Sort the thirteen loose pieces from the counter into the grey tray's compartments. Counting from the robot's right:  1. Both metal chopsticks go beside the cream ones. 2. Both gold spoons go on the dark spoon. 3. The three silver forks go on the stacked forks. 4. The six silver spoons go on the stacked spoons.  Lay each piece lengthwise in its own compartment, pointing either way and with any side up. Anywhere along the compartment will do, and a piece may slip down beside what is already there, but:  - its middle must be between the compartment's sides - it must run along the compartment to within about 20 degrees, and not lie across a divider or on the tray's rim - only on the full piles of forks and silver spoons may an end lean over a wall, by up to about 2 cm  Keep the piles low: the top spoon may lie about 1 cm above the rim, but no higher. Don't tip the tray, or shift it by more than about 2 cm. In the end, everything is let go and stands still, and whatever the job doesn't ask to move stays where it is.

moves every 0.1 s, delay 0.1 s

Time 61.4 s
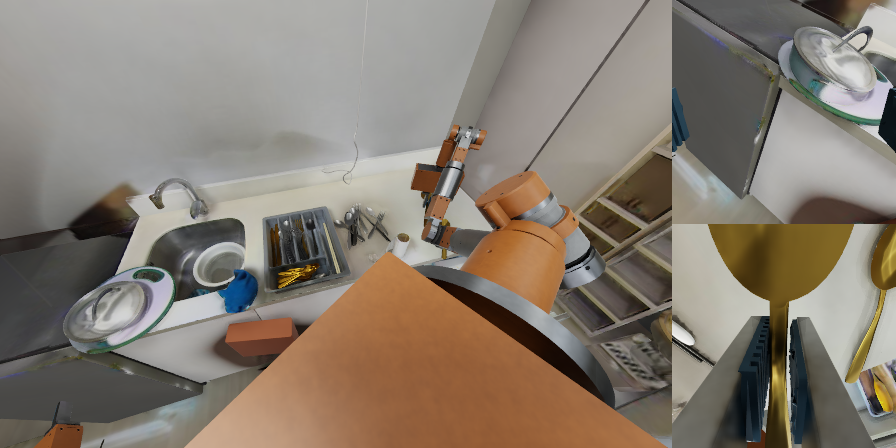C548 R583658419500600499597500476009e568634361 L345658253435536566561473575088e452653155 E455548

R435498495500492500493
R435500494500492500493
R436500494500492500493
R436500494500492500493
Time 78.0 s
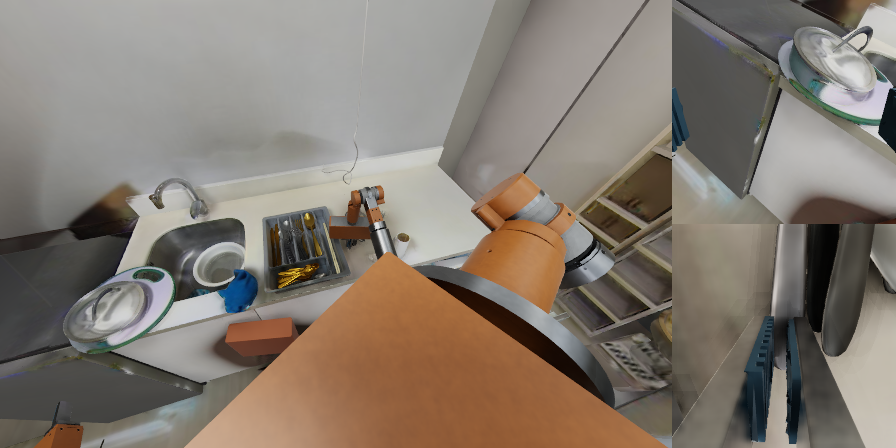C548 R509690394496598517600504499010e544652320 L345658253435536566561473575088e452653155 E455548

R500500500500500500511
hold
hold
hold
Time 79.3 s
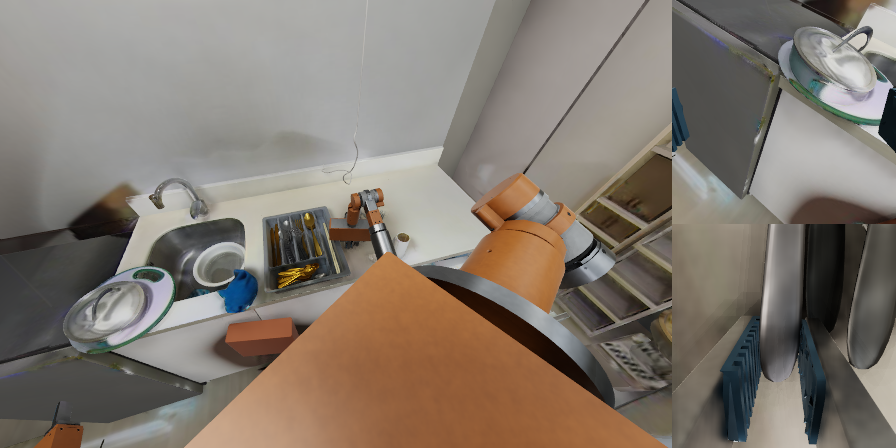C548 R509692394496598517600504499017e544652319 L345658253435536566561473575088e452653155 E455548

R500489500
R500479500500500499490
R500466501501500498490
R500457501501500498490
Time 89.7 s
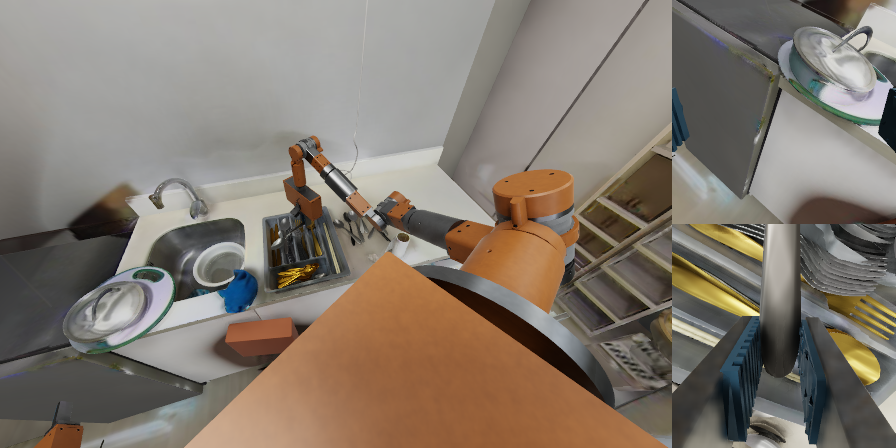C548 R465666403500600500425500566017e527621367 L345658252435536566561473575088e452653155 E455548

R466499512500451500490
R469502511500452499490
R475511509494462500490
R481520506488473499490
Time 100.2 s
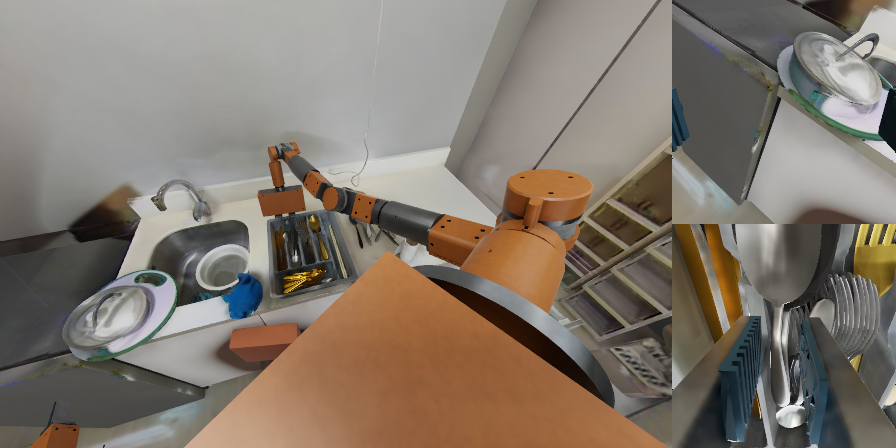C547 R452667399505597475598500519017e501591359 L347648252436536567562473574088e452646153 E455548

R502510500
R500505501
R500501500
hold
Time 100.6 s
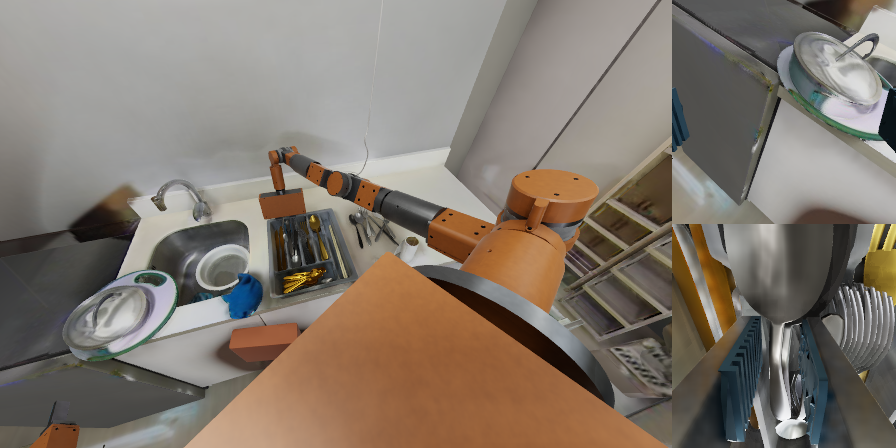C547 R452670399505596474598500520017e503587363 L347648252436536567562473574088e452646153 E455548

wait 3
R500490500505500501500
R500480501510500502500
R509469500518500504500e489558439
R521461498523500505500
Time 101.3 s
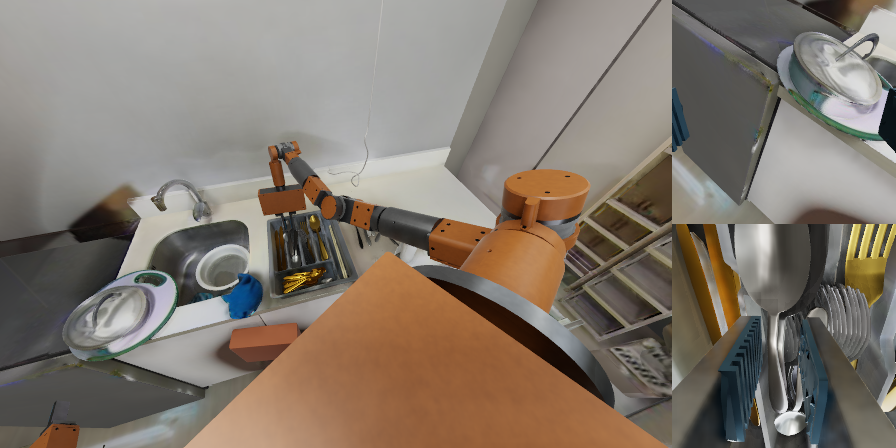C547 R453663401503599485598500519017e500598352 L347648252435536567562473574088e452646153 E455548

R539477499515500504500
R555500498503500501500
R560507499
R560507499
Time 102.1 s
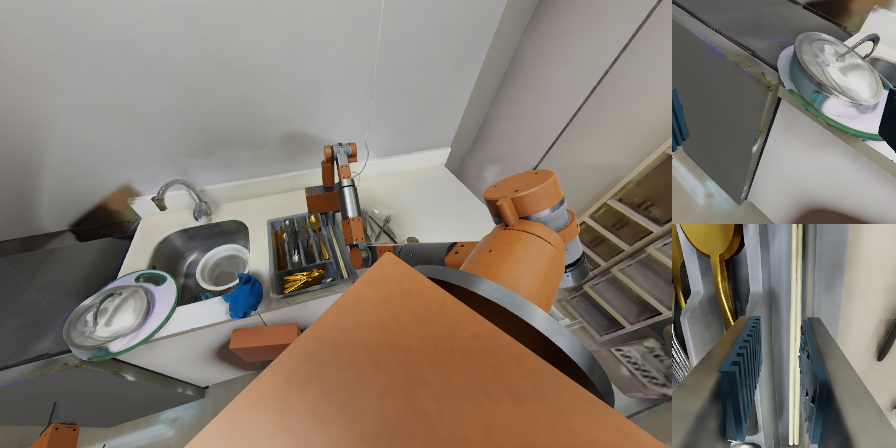C547 R499665401499600500598500522020e524635341 L352656252434536566561473575088e458653155 E455548

R560506500500500499515
R560506500501500499510
R552515499505501501510
R543524500510501502507
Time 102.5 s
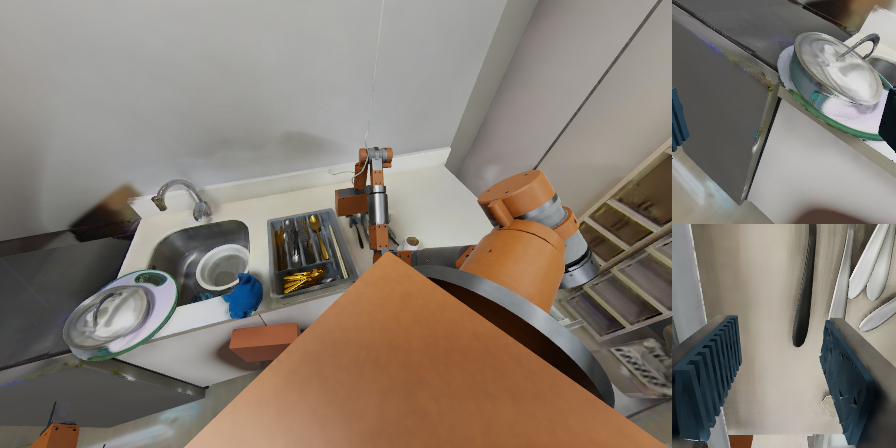C547 R524668401499600503598500522040e539642339 L352656252434536566561473575088e458653155 E455548

R525526499511500502500
R509525498510500502500
R502519497504500501500
R501514498e508504492
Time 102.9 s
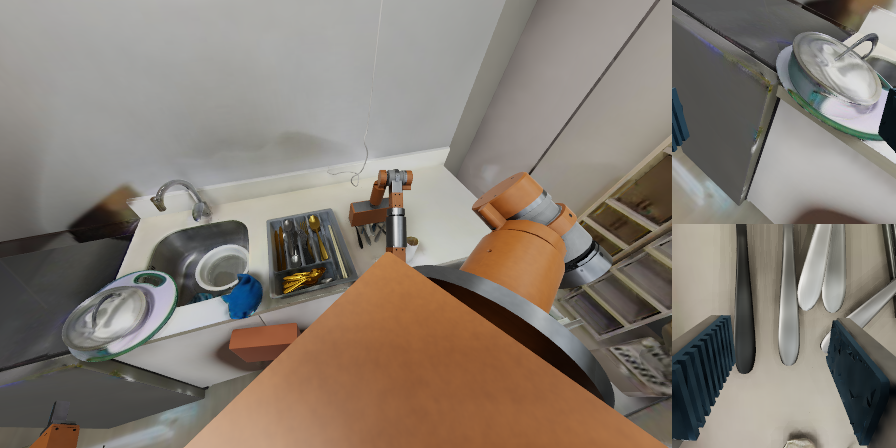C547 R533678401496598517598500522044e549650327 L352656252435536566561473575088e458653155 E455548

R500507499e506502497
R501502499
hold
hold
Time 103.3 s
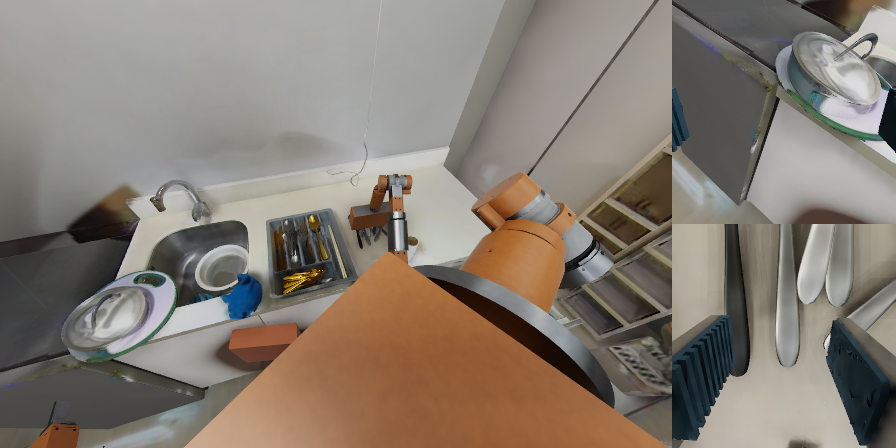C547 R531673398496598517598501520044e547644321 L347648252436536567562473574088e452646153 E455548

R501507499500498500487
R503514497500497500487
R503518497500497499486
R502520498500498499490
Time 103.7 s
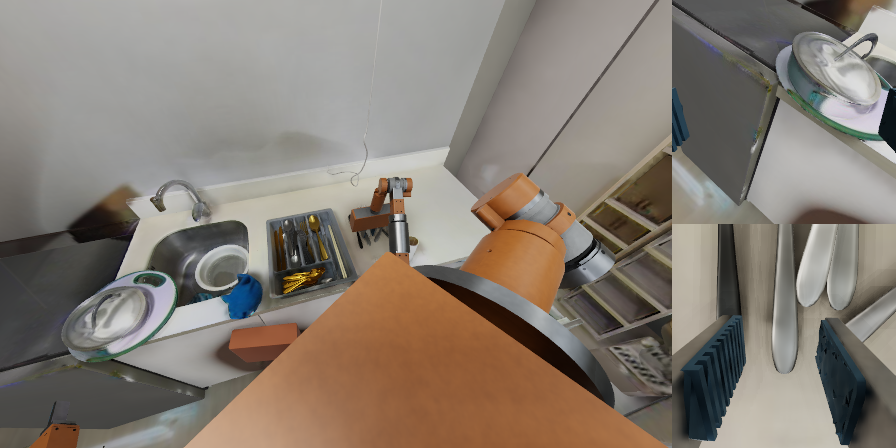C547 R532676398496598518597500523032e549644320 L347648252436536567562473574088e452646153 E455548

R501516498500499500495
R501512498
R501507499499500500475
R500503499499500500475
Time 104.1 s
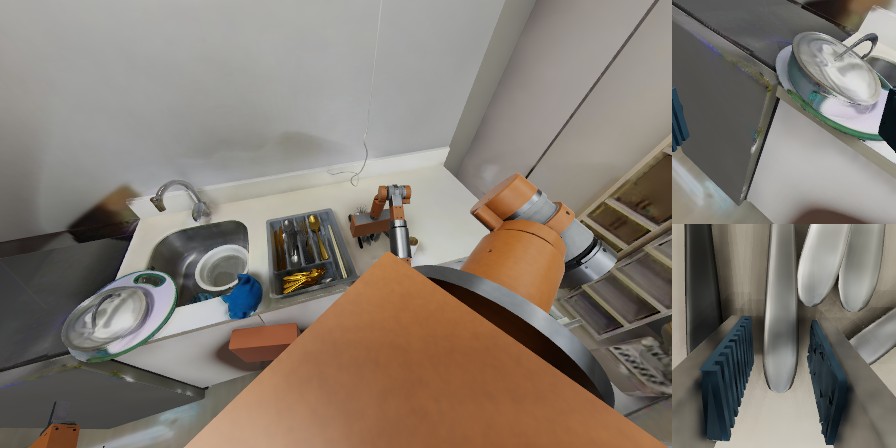C547 R532683397496598518597500524021e550645316 L347648252436536567562473574088e452646153 E455548

R500500500500500500485
R500500500500500500485
R500500500500500500485
R500490500
R500480500
R500467501
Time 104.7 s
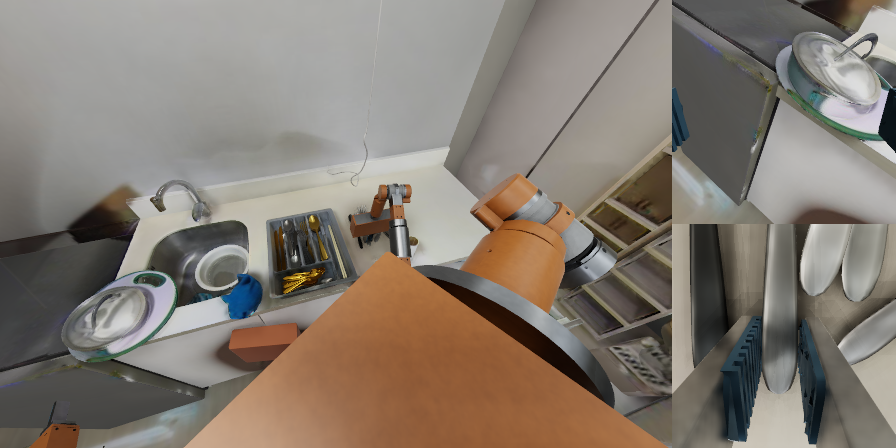C547 R532680396495599516597501524016e550645318 L347648252436536567562473574088e452646153 E455548

R500457501
R499467502
R499480502
R500491501
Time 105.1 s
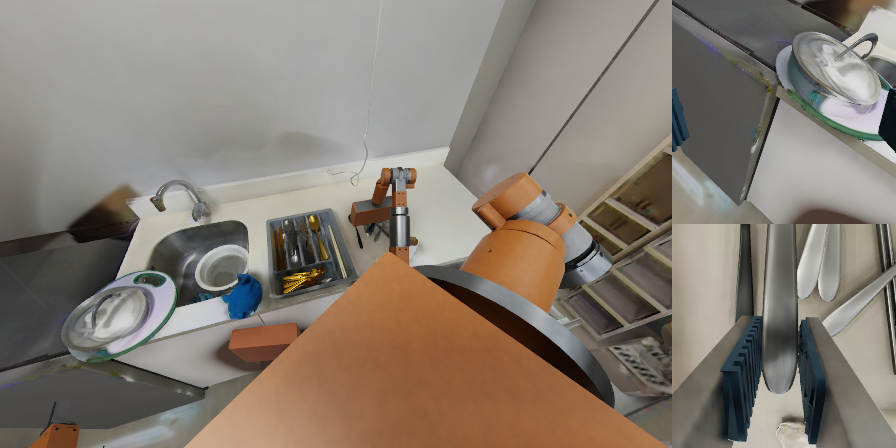C547 R532666396495598517597501524016e548643325 L347648252436536567562473574088e452646153 E455548

R500498501
hold
hold
R497495500493495498490
R494490499485491495490
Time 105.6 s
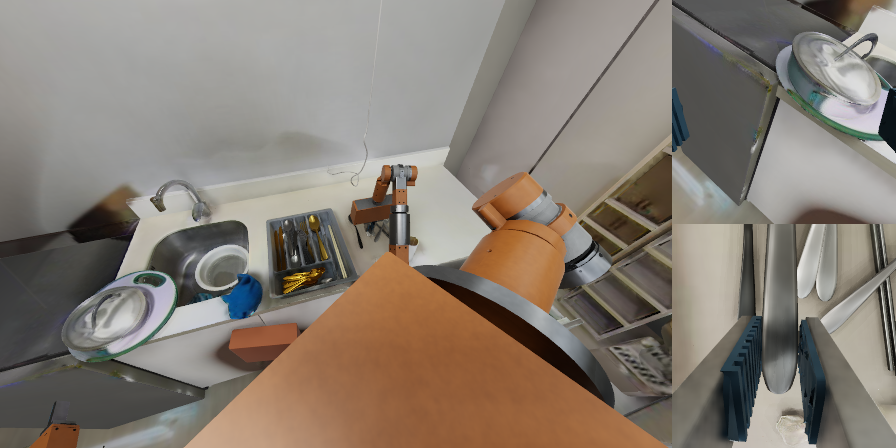C547 R532664396496599514597501526016e548642328 L347648252436536567562473574088e452646153 E455548

R482489502490474495490
R469489503495458497490
R462493502498453498490
R455496502500451499490
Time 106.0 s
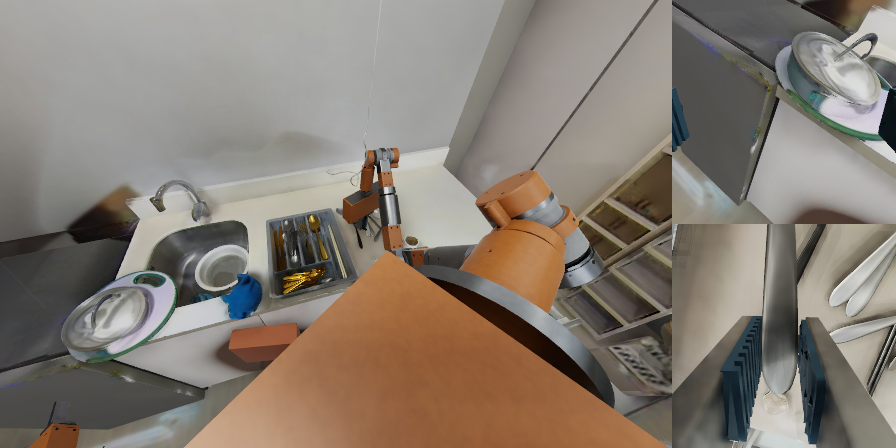C547 R522660396500600500574500567016e546636341 L347648252436536567562473574088e452646153 E455548

R455496502501451499490
R454497501500451499490
R454497501500451499490
R454497501500451499490
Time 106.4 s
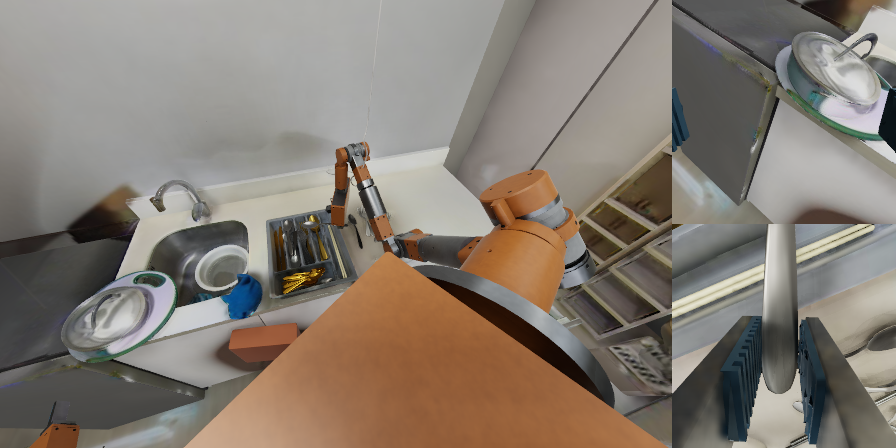C547 R502659397500600500506500600016e542631349 L347648252436536567562473574088e452646153 E455548

R454497501500451499490
R455496502500451500490e485480521
R455496502500451500490e483478520
R456496501501451499490
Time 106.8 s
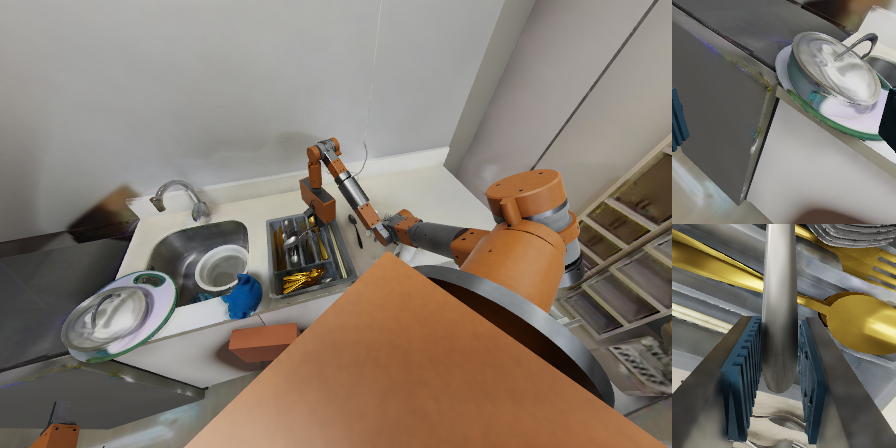C547 R481657397500600500435500576016e535623357 L347648252436536567562473574088e452646153 E455548

R455496501501451499490
R456497501500451500490
R464505501498457500490
R470511501497463499490
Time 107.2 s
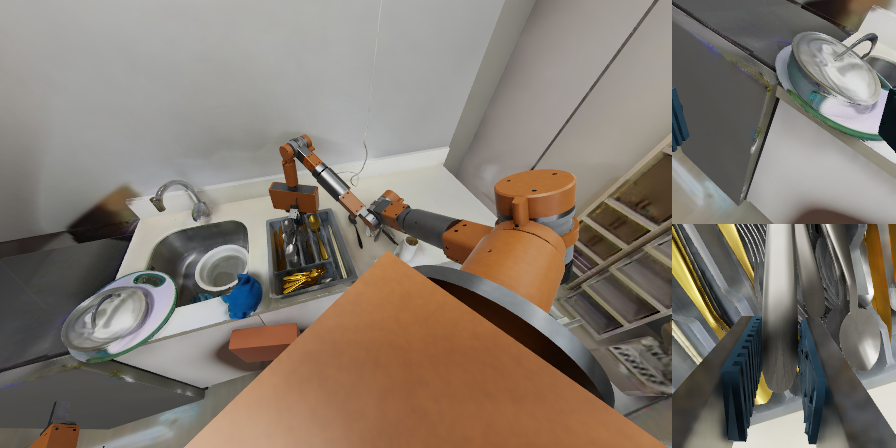C547 R463657398500600500401500511016e526613363 L347648252436536567562473574088e452646153 E455548

R483520500496479499490
R495528499496492499490
R499522500498497499490
R501515500
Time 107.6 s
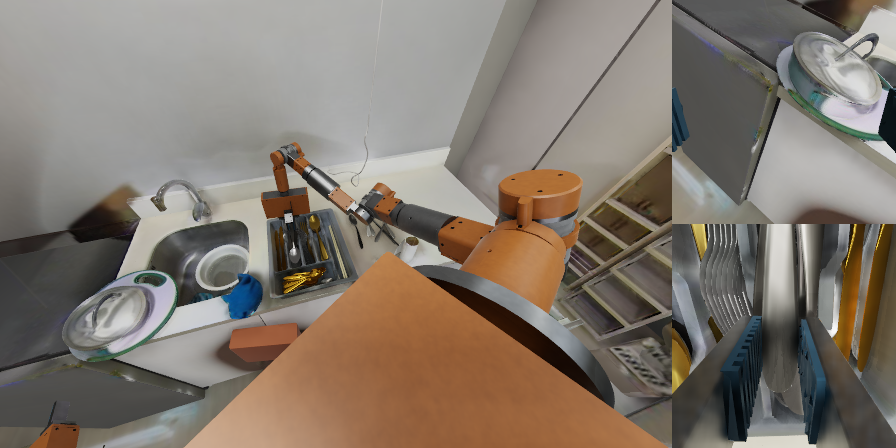C547 R459673400501600495402500481016e524616366 L352656252434536566561473575088e458653155 E455548

R500508499500500500514
R500502499499500500507
hold
Re498503496
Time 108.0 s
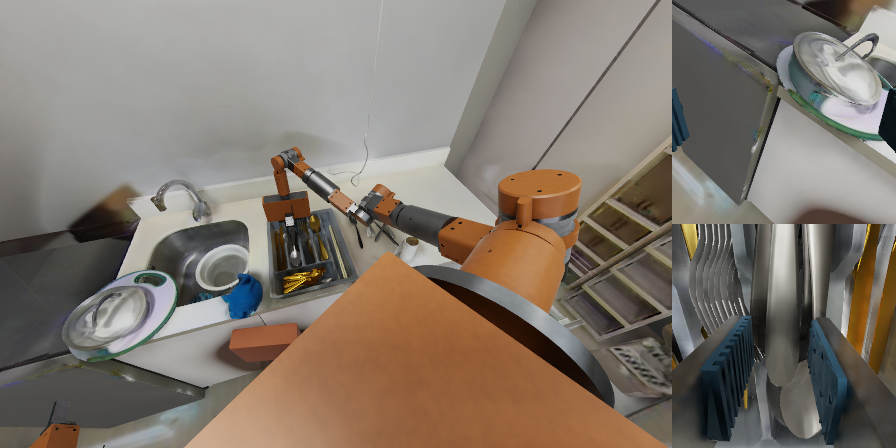C547 R459676400502600494402501480025e524617366 L352656252434536566561473575088e458653155 E455548

Re499503496
hold
hold
hold
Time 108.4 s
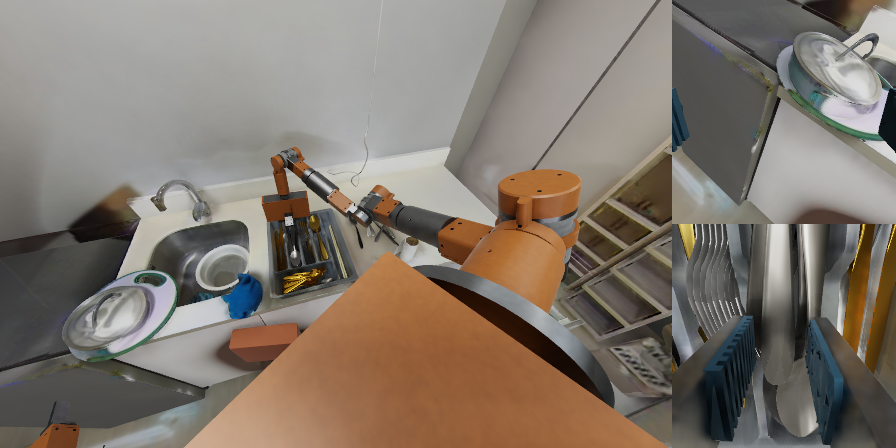C547 R458675400501600494402500480024e523617365 L352656252434536566561473575088e458653155 E455548

hold
hold
hold
hold
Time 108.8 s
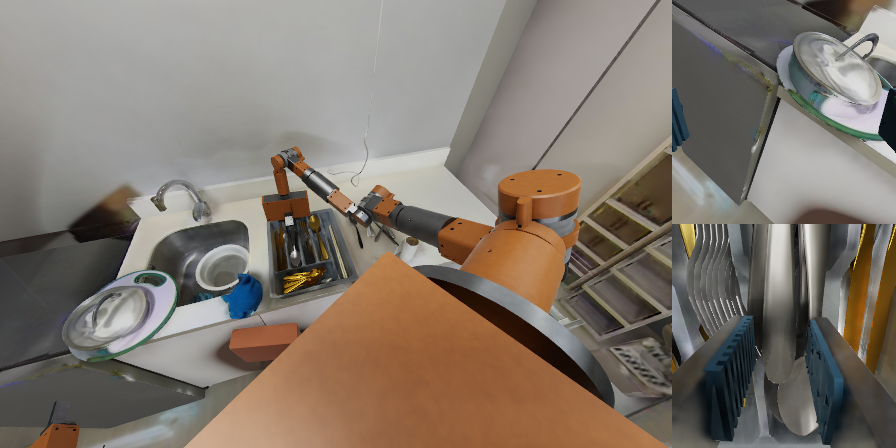C547 R458675400501600494402500480024e523617365 L352656252434536566561473575088e458653155 E455548

R501489500502503500500
R501477500504506501500
R511471504505520501500
R521469506505534501500
R530485508502543501500
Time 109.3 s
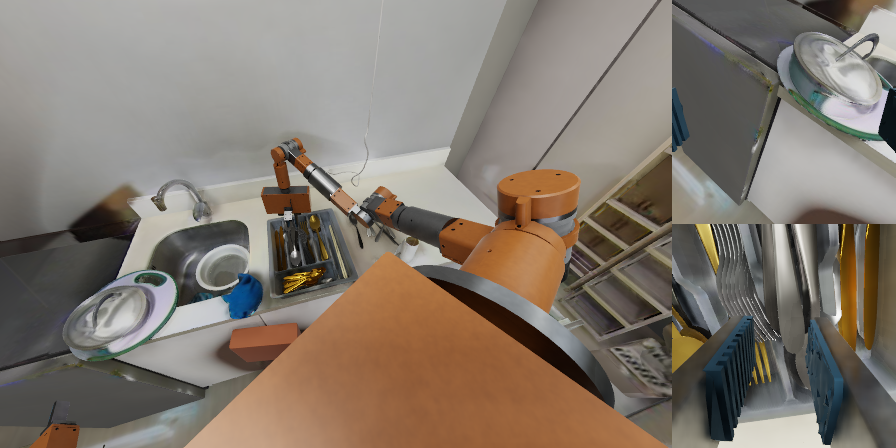C547 R462665400500600500400500503024e526619365 L352656252434536566561473575088e458653155 E455548

R536499509500549500500
R540503509500551500500
R541505509500551501500
R540505509500552501500
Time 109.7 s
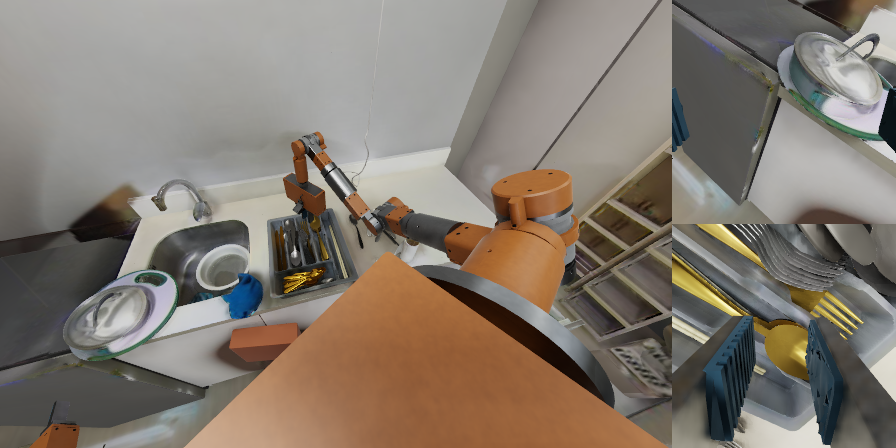C547 R477663405500600501430499571024e533625363 L352656252434536566561473575088e458653155 E455548

R541506509500552500500
R540506509500551500504
R540505509500551501500
R540505509500551501508
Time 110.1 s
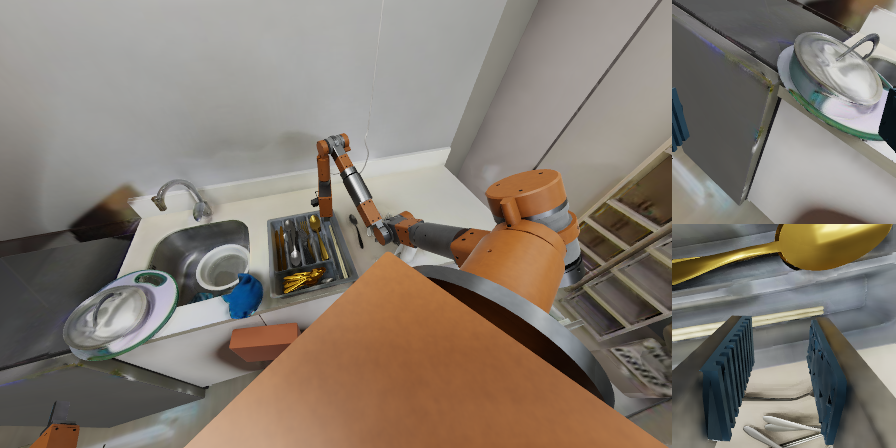C547 R495665409500600501503499600026e540631359 L352656252434536566561473575088e458653155 E455548

R539505508500551501506
R538506508500551501509
R538506509499552501507
R532511507499547501507
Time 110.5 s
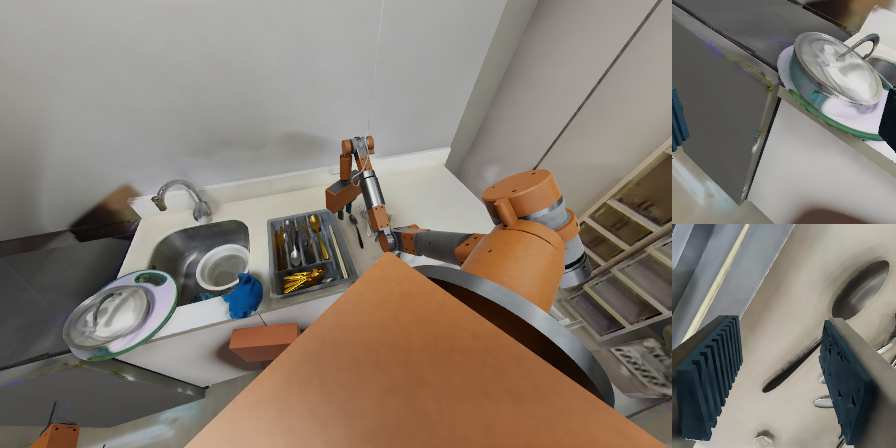C547 R513667413500600501575499567038e543635355 L352656252434536566561473575088e458653155 E455548

R527517506500543501505
R517522503500526500500
R507526500500510500500
R503521499499503500500
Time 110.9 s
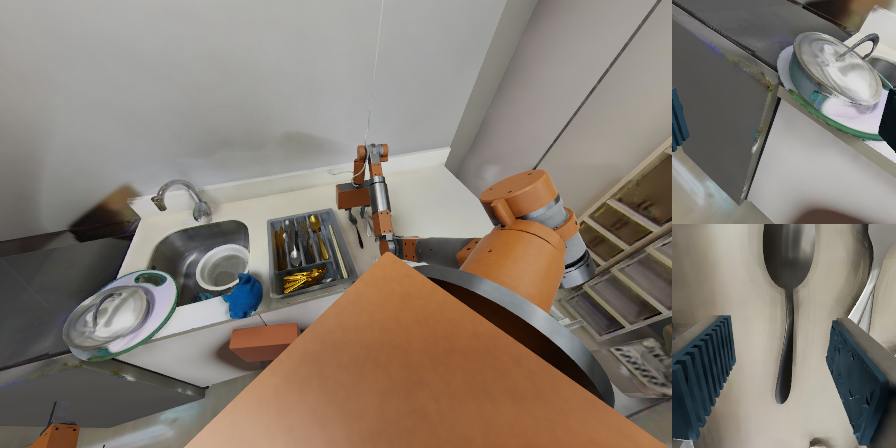C547 R522674416500600501598500522044e543638351 L352656252434536566561473575088e458653155 E455548

R501515499
R500508500
R500502500
hold
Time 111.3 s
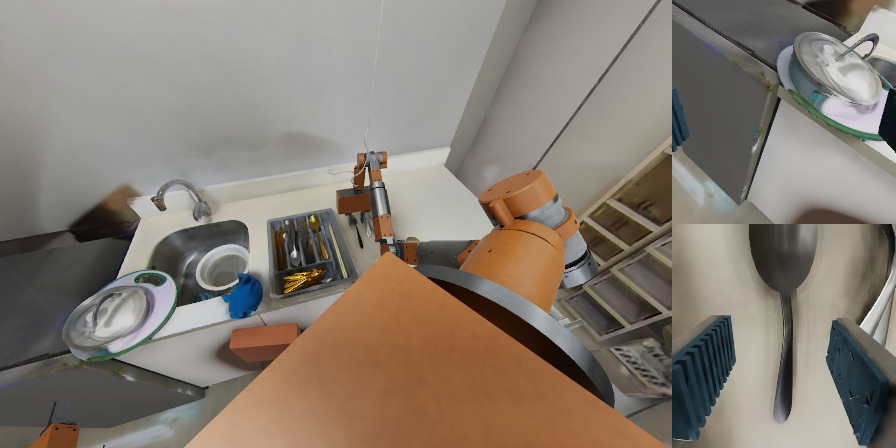C547 R523680415500600500598500520044e544640348 L352656252434536566561473575088e458653155 E455548

hold
R502507498500501500484
R503514497500501500484
R502518497500500500484
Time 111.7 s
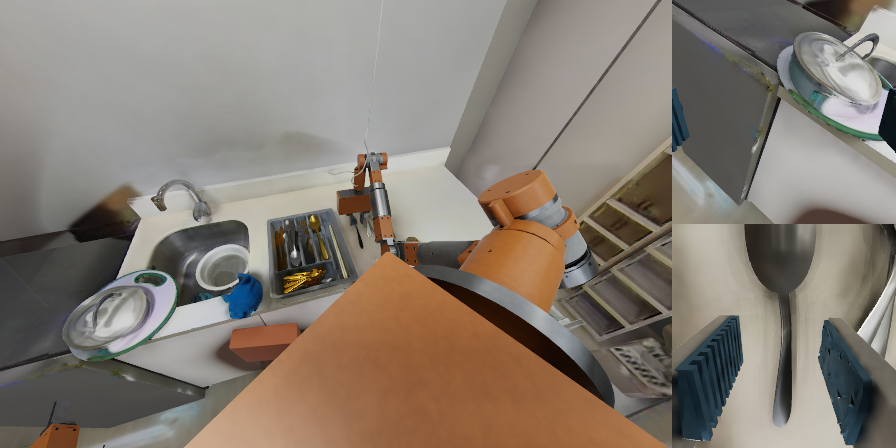C547 R523682415500600500598500520034e544640348 L352656252434536566561473575088e458653155 E455548

R501519498500500500489
R501516498500500500494
R501512499
R500506500500500500479
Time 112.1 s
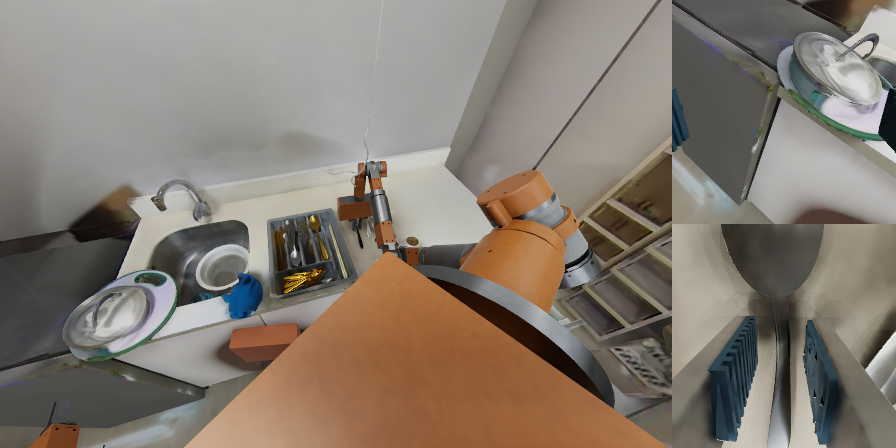C547 R524689415500600501598500520022e546642345 L352656252434536566561473575088e458653155 E455548

R500502500500500500479
R500501500500500500489
R500500500500500500492
R500500500500500500492
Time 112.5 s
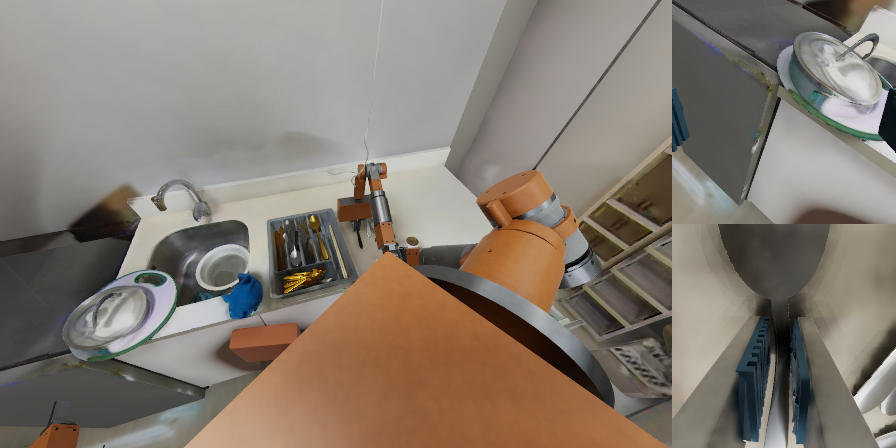C547 R524690415500600501598500520010e546642344 L352656252434536566561473575088e458653155 E455548

R500501500500500500492
R500490500
R500479500
R500467501
R500458501
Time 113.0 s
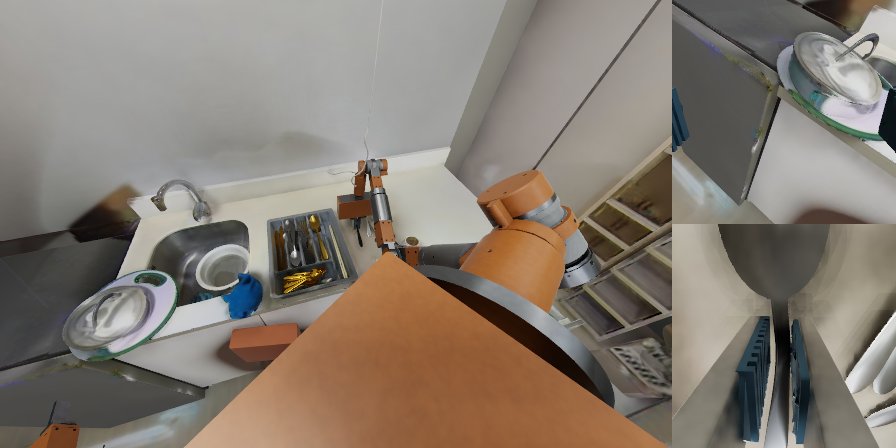C547 R523684414500600500598501520010e545641346 L352656252434536566561473575088e458653155 E455548

R500468501
R500480502
R500491501
R499498501
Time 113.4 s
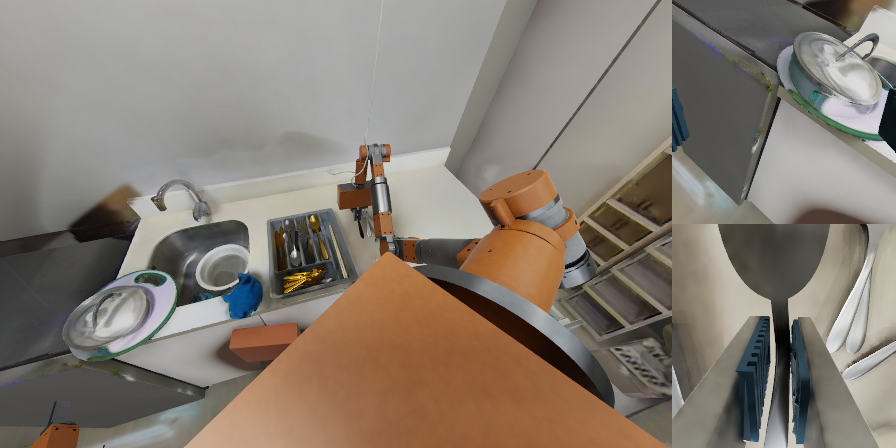C547 R523672414499600500598501520010e543638350 L352656252434536566561473575088e458653155 E455548

hold
hold
R493493498
R485486496
R464488493
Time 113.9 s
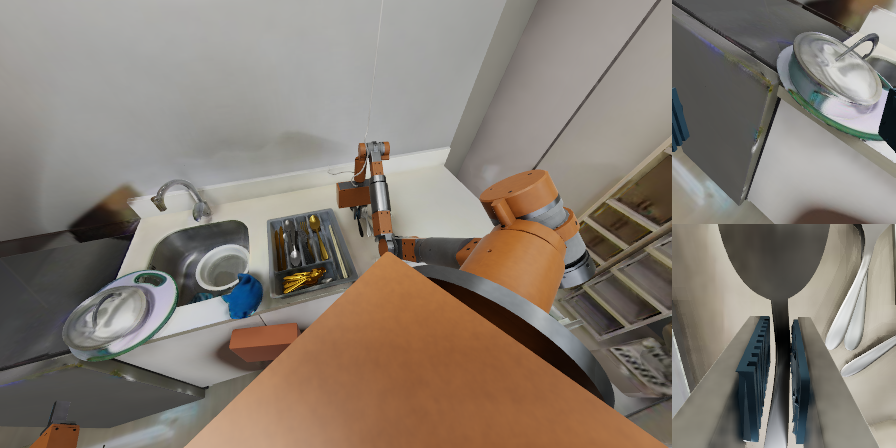C547 R522669414500600500598500520010e541637351 L352656252435536566561473575088e458653155 E455548

R445492489
R438494486
R437495486
R436495485500500501492
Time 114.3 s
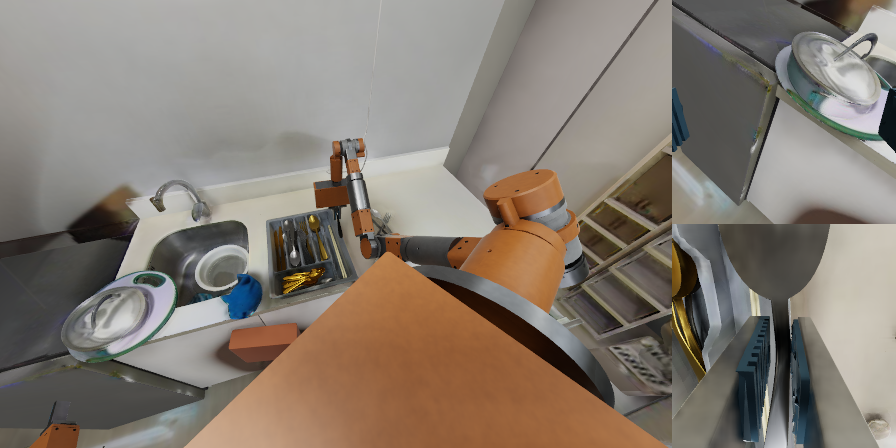C547 R497659406500600500598500518010e524625345 L347648252436536567562473574088e452646153 E455548

R437495485
R437496485
R438495485
R445503487
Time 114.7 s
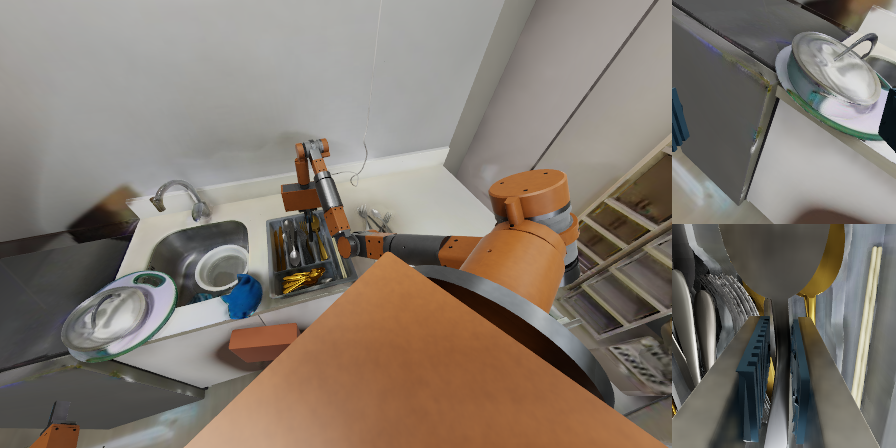C547 R470657401500600501599500517010e508618341 L347648252436536567562473574088e452646153 E455548

R451511489
R472522492500500500492
R491528497
R499523500
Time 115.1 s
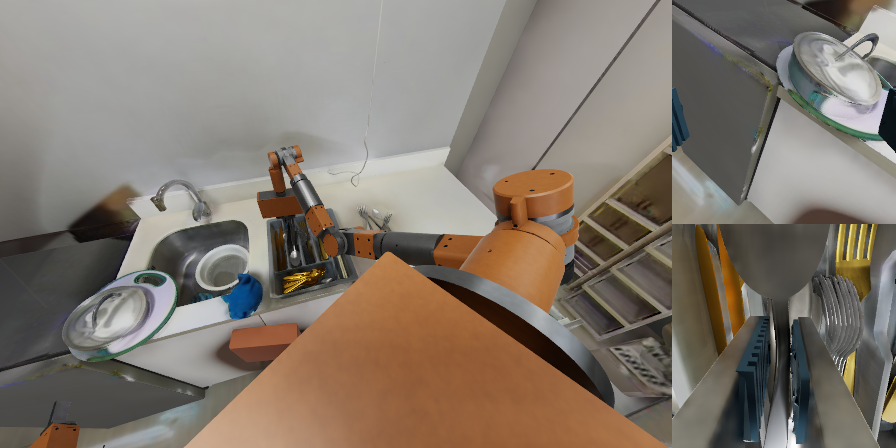C547 R456670399499600501598501519010e504620341 L352656252434536566560473575088e458653155 E455548

R501516499
R501508500500500500514
R500502499500500500507
hold
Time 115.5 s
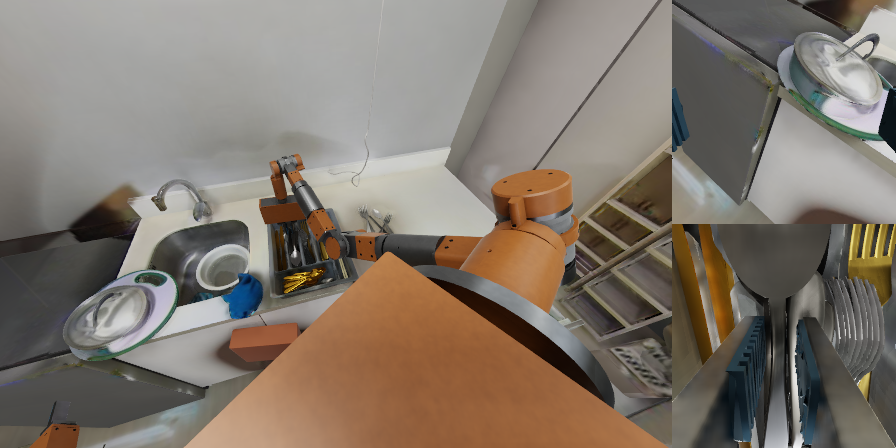C547 R456676399500600501598500519016e505621340 L352656252434536566561473575088e458653155 E455548

hold
hold
hold
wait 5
R500490500
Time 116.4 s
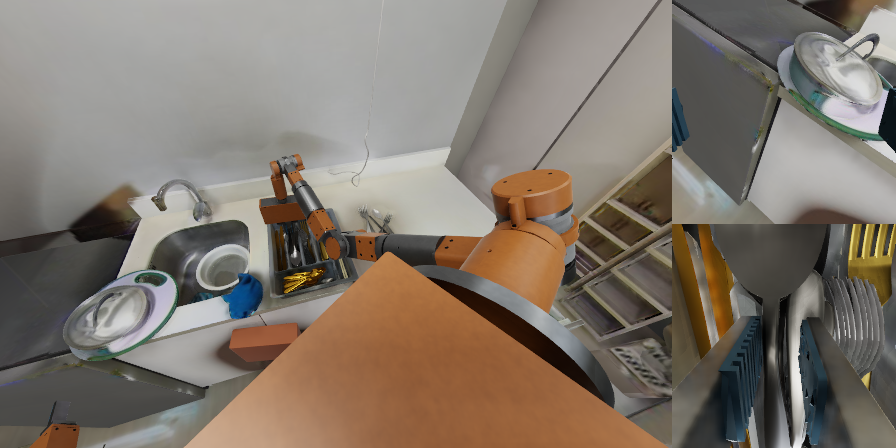C547 R456676399500600501598500519017e505621340 L352656252434536566561473575088e458653155 E455548

R500478500
R516469505500498500500
R532464510499497500500
R546481515500497500500
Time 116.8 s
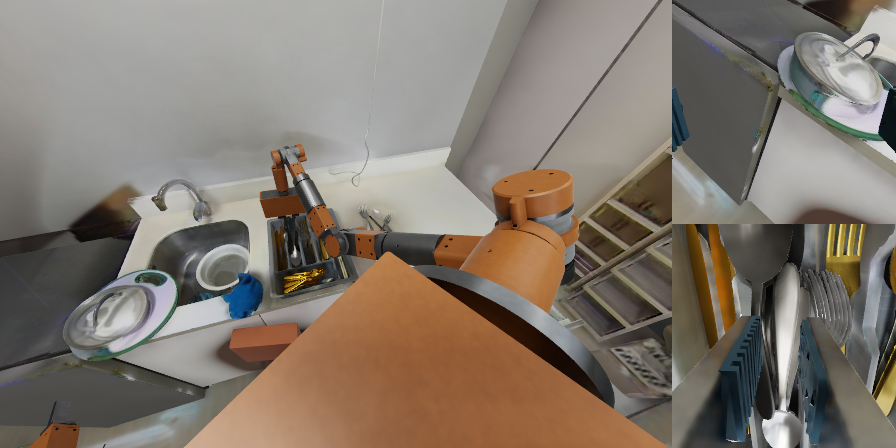C547 R461666400500600500598500521017e506621342 L352656252434536566561473575088e458653155 E455548

R556499520501497500500
R560506519500497499500
R561506518500497499500
R561505519500497500500
